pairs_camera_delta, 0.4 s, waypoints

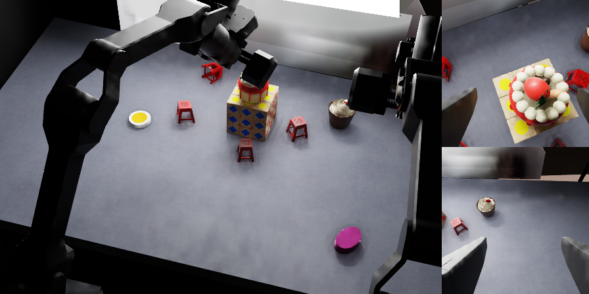R 292 -71 857, 22 -9 97, 96 21 -19, 61. L 46 -159 1105, 43 21 88, 74 47 -47, 84. Camera 840, 0 -70 -72

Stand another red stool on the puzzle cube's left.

R: position x=+0 y=+0 z=+0 | L: position x=-38 y=-29 z=-24 rotation rx=+0.9 ry=+5.7 rz=+5.9 grip=+1
